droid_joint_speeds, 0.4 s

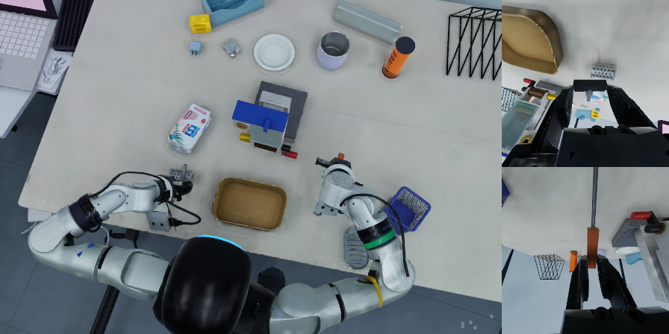R joints -66 -69 44 -12 -47 -39 67, 344 -168 139, 61 -2 -79, 5 100 0, 13. L joints 3 88 6 -42 34 -34 -55, 210 167 96, 44 -20 -88, -9 96 -26, 45. Camera -1 -63 1130, 27 8 -96, 26 -96 0

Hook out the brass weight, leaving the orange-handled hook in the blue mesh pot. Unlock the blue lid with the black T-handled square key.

[0.16, -0.07, -0.26, -0.67, -0.77, 0.58, 0.09, 1.00, -1.77, -0.56, -1.12, 0.10, -0.61, 0.13, -0.91, 0.59]
